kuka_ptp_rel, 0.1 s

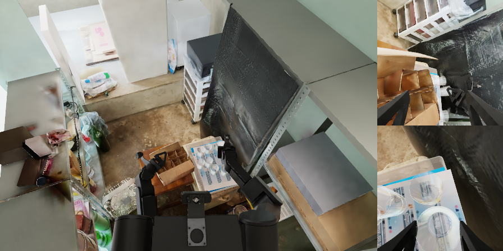R joints -29 24 45 -76 -41 -33 44, 540 -218 19, 63 -2 -78, -3 -100 0, 48. L joints 0 3 6 112 56 15 -51, 433 146 168, 82 -49 -29, 1 -50 86, 66. Camera -110 39 1289, 55 -3 -84, -3 -100 2

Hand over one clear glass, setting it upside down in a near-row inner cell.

R: PTP_REL {A1 -0.50, A2 0.68, A3 -0.26, A4 -2.32, A5 -0.35, A6 -0.61, A7 2.41}
R: GRIP(37.3)
L: PTP_REL {A1 -0.15, A2 -0.27, A3 -0.17, A4 -0.06, A5 2.17, A6 0.45, A7 1.17}
L: GRIP(66.2)
